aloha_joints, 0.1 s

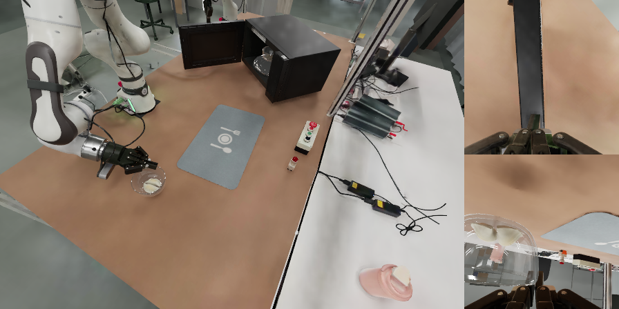R joints -45 21 -20 -134 86 106 17, 410 -857 128, 84 37 -39, -46 87 -17, 7. L joints -35 -9 -42 -123 -5 116 60, 112 23 300, 1 0 -100, -72 69 0, 0. Camera 830 -1097 772, -23 55 -80, 88 47 6
[-0.619, -0.151, -0.737, -2.152, -0.086, 2.018, 1.051, 0.00, -0.777, 0.368, -0.357, -2.346, 1.507, 1.845, 0.300, 0.08]

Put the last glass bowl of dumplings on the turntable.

[-0.619, -0.146, -0.737, -2.164, -0.088, 2.025, 1.052, 0.00, -0.708, 0.243, -0.335, -2.414, 1.490, 1.900, 0.359, 0.00]
